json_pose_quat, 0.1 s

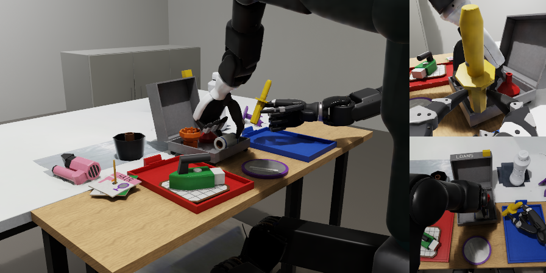R 450 -94 106, 34 94 -4, 94 -34 -4, 19, tips 20 73 204, 16 114 201, 3 69 135, -20 76 137, -43 84 138. L 479 -9 43, -26 -29 -92, 96 6 -29, 45, tips 6 82 186, 9 147 182, 20 97 133, 42 104 129, 65 111 125. Camera -164 746 349, 67 -68 -29, -72 -70 0
{"right": {"position": [0.450, -0.094, 0.106], "rotation": [0.408, -0.599, -0.403, -0.558], "gripper": 0.019, "thumb": [0.020, 0.073, 0.204], "index": [0.016, 0.114, 0.201], "middle": [0.003, 0.069, 0.135], "ring": [-0.020, 0.076, 0.137], "little": [-0.043, 0.084, 0.138]}, "left": {"position": [0.479, -0.009, 0.043], "rotation": [0.001, -0.655, -0.729, 0.197], "gripper": 0.045, "thumb": [0.006, 0.082, 0.186], "index": [0.009, 0.147, 0.182], "middle": [0.020, 0.097, 0.133], "ring": [0.042, 0.104, 0.129], "little": [0.065, 0.111, 0.125]}}

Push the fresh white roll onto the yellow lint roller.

{"right": {"gripper": 0.000}, "left": {"position": [0.478, -0.010, 0.037], "rotation": [-0.001, -0.655, -0.730, 0.198], "gripper": 0.051, "index": [0.009, 0.146, 0.182]}}
